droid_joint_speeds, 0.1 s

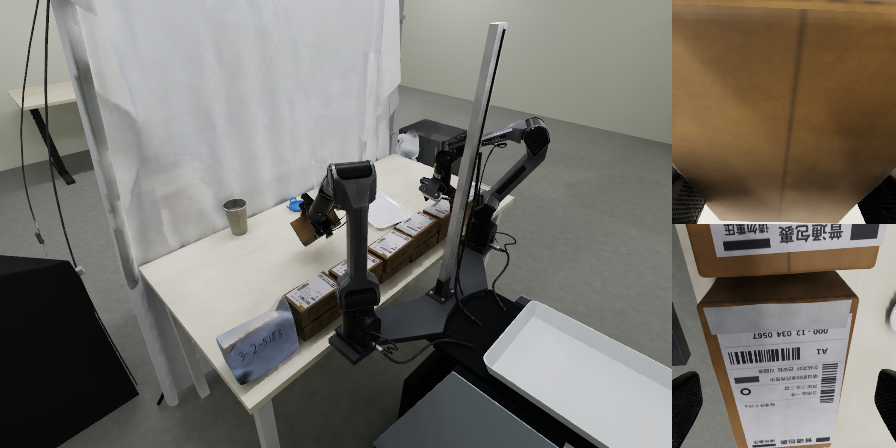R joints 26 64 -33 -16 67 -55, 147 -283 140, 5 -23 -97, 100 -1 5, 99. L joints -31 100 -57 30 26 39, 370 133 131, 53 -5 -85, -85 7 -53, 78. Camera -414 759 815, 60 -57 -56, -69 -73 0

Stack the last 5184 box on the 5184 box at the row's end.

[-0.84, 0.37, -0.49, 0.48, 0.00, 0.34, 0.00, 0.05, 0.21, 0.20, 0.47, -1.71, -0.46, 0.32]
